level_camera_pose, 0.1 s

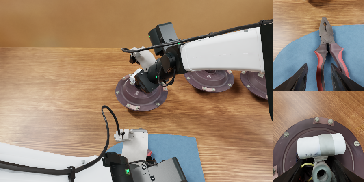R 12 443 441, -44 79 43, 69 -2 73, 39. L -11 480 190, 2 75 66, 100 2 -6, 37. Camera 531, -1 74 67, 100 1 0
R503611360456579543569498573039 L497620297502575566600502494037

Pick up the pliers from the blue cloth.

R503611360456579543569498573031 L497624297503575566600502493036
